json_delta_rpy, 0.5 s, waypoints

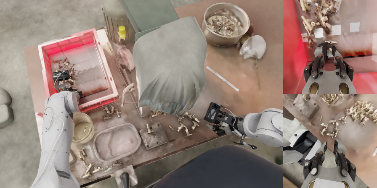R 262 -304 127, 46 33 -82, 57 -82 -1, 23. L 688 163 39, 55 -11 -83, -21 -98 -1, 11. Camera 203 42 937, 34 -17 -92, -45 -89 0

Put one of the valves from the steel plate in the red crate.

{"right": {"grip": 0.18}, "left": {"position": {"x": 0.7, "y": -0.4, "z": 1.5}, "rotation": {"roll": 0.0, "pitch": -0.3, "yaw": -0.1}, "grip": 0.19}}
